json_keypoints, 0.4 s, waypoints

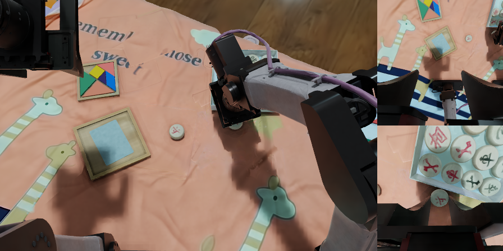R 333 -42 24, 35 9 -93, 30 -95 2, 36. L 273 249 330, 43 -1 -90, -2 -100 0, 87. Camera -3 3 718, 42 8 -91, 3 -100 -8
{"right": {"points": [290.7, -53.1, 135.8, 324.5, -15.6, 23.4, 341.2, -69.0, 24.6]}, "left": {"points": [221.3, 250.2, 437.9, 272.5, 195.6, 329.9, 274.2, 302.5, 329.6]}}

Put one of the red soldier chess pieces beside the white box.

{"right": {"points": [292.8, -55.1, 136.0, 328.6, -21.8, 24.1, 341.8, -65.2, 24.6]}, "left": {"points": [221.3, 250.1, 438.0, 272.6, 195.5, 330.1, 274.3, 302.5, 329.8]}}
